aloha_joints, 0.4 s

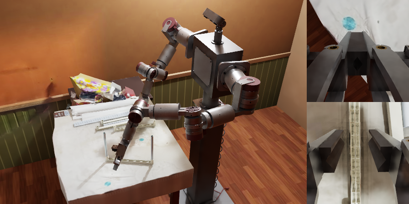R joints 143 -104 -104 -72 -4 107 42, 406 -105 39, 31 2 -95, -13 -99 -6, 31. L joints -3 64 15 -45 -105 61 3, 638 299 118, 27 -16 -95, -59 -81 -3, 0. Camera 868 1472 1321, -28 -77 -56, -94 34 0
[-0.054, 1.123, 0.269, -0.785, -1.829, 1.066, 0.048, 0.00, 2.487, -1.819, -1.808, -1.248, -0.076, 1.870, 0.739, 0.37]

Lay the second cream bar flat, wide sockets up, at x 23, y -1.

[-0.054, 1.123, 0.269, -0.785, -1.829, 1.066, 0.048, 0.00, 2.481, -1.818, -1.812, -1.248, -0.076, 1.860, 0.742, 0.36]
